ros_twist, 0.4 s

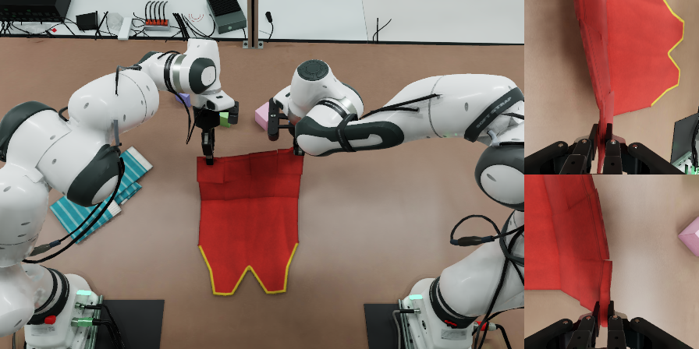R 428 -134 141, 0 1 -100, 100 -4 0, 12. L 398 132 116, -60 -1 -80, -80 -2 60, 13. Camera -147 -15 1145, 44 -1 -90, 1 -100 2

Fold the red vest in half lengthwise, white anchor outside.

right_twist: {linear: {x: 0.070, y: 0.001, z: -0.082}, angular: {x: 0.00, y: 0.01, z: 0.00}}
right_gripper: {position: 0.000}
left_twist: {linear: {x: 0.067, y: 0.002, z: -0.080}, angular: {x: 0.00, y: 0.07, z: 0.00}}
left_gripper: {position: 0.000}
